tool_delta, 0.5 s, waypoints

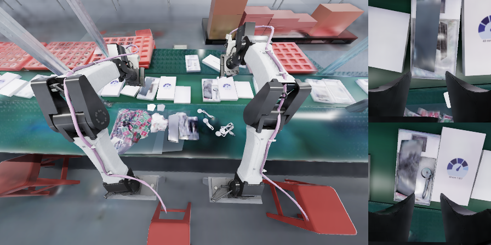R 232 421 518, -7 80 60, 99 0 11, 42. L -278 469 500, 5 76 65, 99 2 -11, 58. Camera 571, 0 90 45, 100 0 0

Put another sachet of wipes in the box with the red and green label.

R382581350482492526499 L350492333547502459487
